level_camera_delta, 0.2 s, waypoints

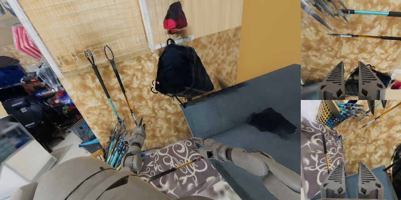R 155 610 481, -44 48 76, 14 -80 59, 59. L -177 423 617, 8 4 100, -6 -100 4, 58. Base. Head 35 27. Camera 1152, -10 38 92, 97 26 0

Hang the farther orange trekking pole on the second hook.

R500500500500500500501 L518592507481500492502 B500500500
